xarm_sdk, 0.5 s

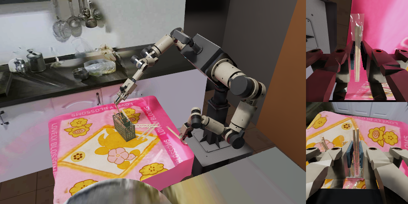R 639 -65 234, 73 20 -65, 26 -96 -1, 10. L 259 223 20, 7 -28 -96, 97 23 0, 10. Camera 851 1239 1125, -29 -77 -56, -94 35 0
right.set_servo_cartesian([639.3, -64.9, 234.3, -179.5, -49.6, 14.8])
right.set_gripper_position(110)
left.set_servo_cartesian([258.8, 223.3, 20.0, 179.9, 17.0, 103.5])
left.set_gripper_position(109)

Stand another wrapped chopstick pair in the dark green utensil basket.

right.set_servo_cartesian([635.0, -66.0, 196.2, -179.5, -49.0, 14.4])
right.set_gripper_position(250)
left.set_servo_cartesian([213.1, 209.1, 18.6, 179.8, 17.4, 134.3])
left.set_gripper_position(63)
